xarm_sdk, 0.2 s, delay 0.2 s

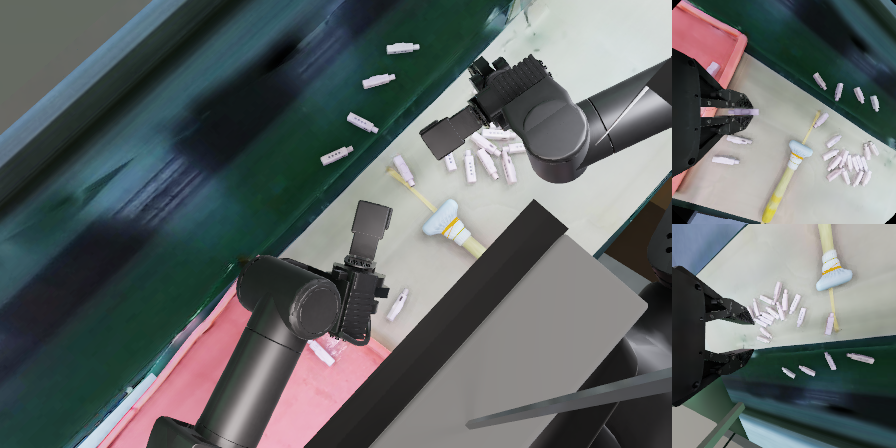R 364 -421 154, 23 -36 -90, 94 -15 31, 49. L 316 -87 60, 16 -30 -94, -88 -48 1, 13. Camera 160 135 1331, 18 -19 -96, -73 -69 0
right.set_servo_cartesian([363.7, -421.2, 154.1, 161.3, 17.8, 74.9])
right.set_gripper_position(384)
left.set_servo_cartesian([315.8, -86.9, 60.0, 179.7, -20.0, -61.3])
left.set_gripper_position(106)

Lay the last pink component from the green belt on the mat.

right.set_servo_cartesian([363.6, -421.5, 154.1, 161.4, 17.8, 75.0])
right.set_gripper_position(396)
left.set_servo_cartesian([305.7, -95.3, 23.0, 180.3, -20.0, -66.4])
left.set_gripper_position(0)
